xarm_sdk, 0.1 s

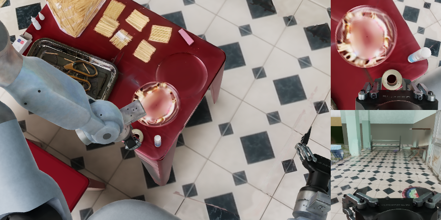R 547 -221 158, 96 11 -24, 12 -99 2, 103. L 296 236 19, 17 -11 -98, -51 -86 1, 43. Camera 122 26 1210, 23 14 -96, 52 -85 0
right.set_servo_cartesian([546.8, -220.9, 158.1, 175.3, -76.2, 11.5])
right.set_gripper_position(850)
left.set_servo_cartesian([296.5, 236.3, 18.7, 179.6, -11.9, -30.3])
left.set_gripper_position(356)

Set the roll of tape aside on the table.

left.set_servo_cartesian([299.3, 237.4, 18.6, 180.0, -12.1, -30.4])
left.set_gripper_position(246)
